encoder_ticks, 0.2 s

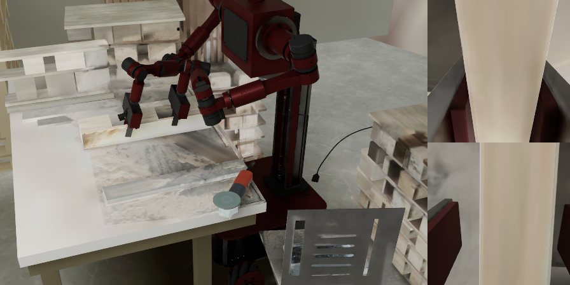R joints 150 -112 -103 -45 -14 98 26, 568 -74 62, 24 -15 -96, -8 -99 14, 46. L joints 17 103 12 -90 -60 77 75, 357 -57 68, 19 -15 -97, 7 99 -14, 16. Camera 1002 1906 1270, -33 -78 -54, -92 39 0
3749,768,877,1535,1890,3161,2345,46,2240,3223,2182,1026,1365,2930,2901,16

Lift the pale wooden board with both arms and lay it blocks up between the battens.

3758,767,880,1527,1890,3181,2340,46,2243,3222,2184,1028,1367,2926,2903,0
